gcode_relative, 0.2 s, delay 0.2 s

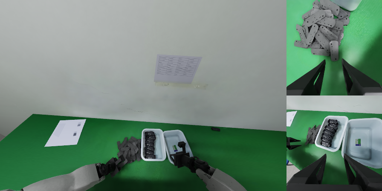R 400 -170 231, 55 39 -74, 28 -92 -27, 51. L 383 236 67, 39 -35 -85, -81 -57 -13, 46. Base. Camera 155 60 985, 76 -1 -65, 0 -100 2

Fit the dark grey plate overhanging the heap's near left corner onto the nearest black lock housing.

T1 G91 G1 X0.0 Y0.0 Z0.0 A0.0 B0.0 C0.0 S50.1
T2 G91 G1 X2.5 Y6.1 Z-3.7 A1.1 B-1.3 C1.3 S46.2
